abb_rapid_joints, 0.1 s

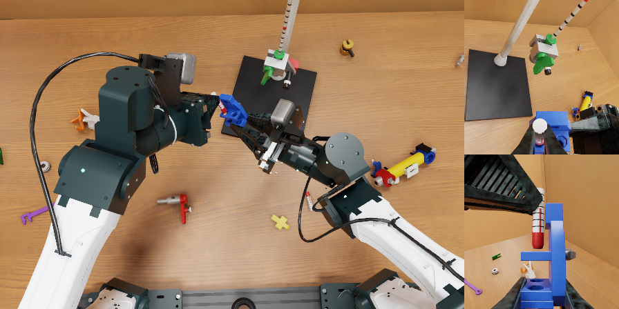R joints 30 76 35 43 -31 5, 307 20 298, 50 86 4, 86 -50 -5, 25. L joints -20 71 76 -38 23 -19, 320 64 351, 59 -64 -50, -41 -77 49, 7. Camera 34 43 928, 32 -1 -95, -3 -100 0
T_ROB_R: MoveAbsJ [29.9,75.8,35.0,43.3,-31.2,4.7], vmax, fine, tool0;
T_ROB_R: g_MoveTo 24.6;
T_ROB_L: MoveAbsJ [-20.3,70.9,76.0,-38.5,23.2,-19.2], vmax, fine, tool0;
T_ROB_L: g_MoveTo 7.4;

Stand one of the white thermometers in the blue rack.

T_ROB_R: g_MoveTo 0.0;
T_ROB_L: MoveAbsJ [-20.7,70.3,74.4,-37.2,22.9,-19.5], vmax, fine, tool0;
T_ROB_L: g_MoveTo 0.0;
